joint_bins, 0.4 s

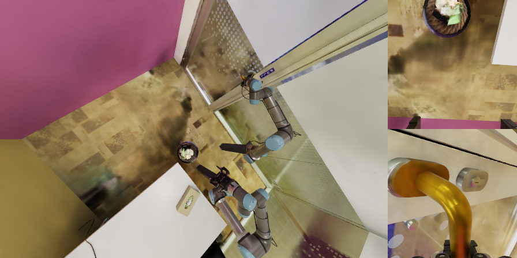R joints 77 -61 67 -123 -123 -40, 764 -465 1011, 26 -61 -75, -23 72 -66, 20. L joints 72 -127 113 -103 -81 -17, 369 346 1085, 48 1 -87, -3 100 0, 88. Camera 806 511 1909, -12 -28 -95, -60 -75 29

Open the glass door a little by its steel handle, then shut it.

145 138 107 158 116 164 0 128 128 128 128 128 128 255
